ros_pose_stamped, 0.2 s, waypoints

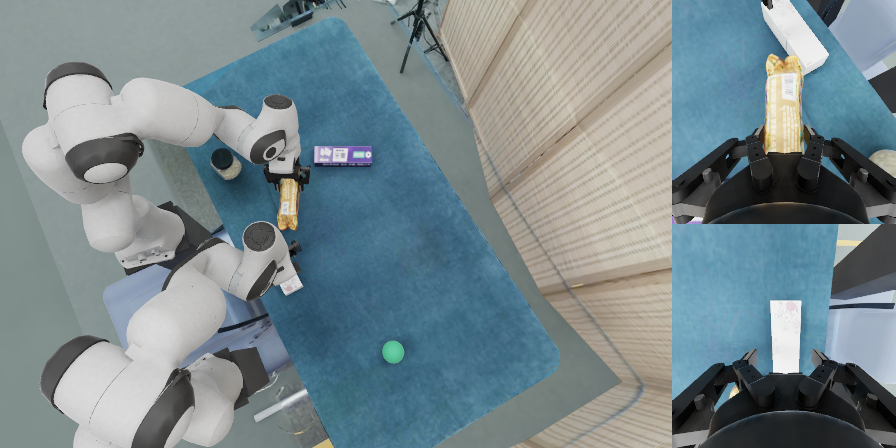R 304 -11 95, 0 0 -100, -100 -7 0, 85. L 423 191 82, -15 -31 -94, -89 46 -1, 58. Camera 366 -264 1318, 11 23 -97, 91 -42 0
right_pose: {position: {x: 0.3044, y: -0.0113, z: 0.0950}, orientation: {x: 0.731, y: -0.682, z: 0.001, w: 0.001}}
right_gripper: {position: 0.0849}
left_pose: {position: {x: 0.4230, y: 0.1906, z: 0.0817}, orientation: {x: 0.511, y: -0.841, z: 0.096, w: 0.148}}
left_gripper: {position: 0.0582}

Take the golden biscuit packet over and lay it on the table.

right_pose: {position: {x: 0.3044, y: -0.0115, z: 0.0948}, orientation: {x: 0.731, y: -0.682, z: 0.001, w: 0.001}}
left_pose: {position: {x: 0.4198, y: 0.1859, z: 0.0921}, orientation: {x: 0.513, y: -0.840, z: 0.092, w: 0.150}}
left_gripper: {position: 0.0580}
